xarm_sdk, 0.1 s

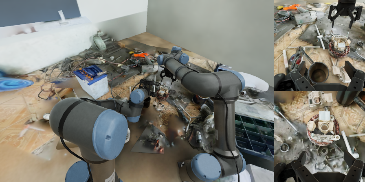R 690 -280 122, -27 15 -95, 50 87 0, 87. L 523 -85 195, 70 -34 -63, -42 -91 2, 88. Camera -119 43 894, 68 -4 -73, -5 -100 1
right.set_servo_cartesian([690.5, -280.1, 121.8, -179.8, -18.2, 149.9])
right.set_gripper_position(847)
left.set_servo_cartesian([523.0, -85.5, 195.0, 178.5, -50.9, -23.9])
left.set_gripper_position(850)

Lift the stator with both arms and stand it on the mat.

right.set_gripper_position(850)
left.set_servo_cartesian([542.2, -146.3, 161.4, 179.4, -53.4, -27.8])
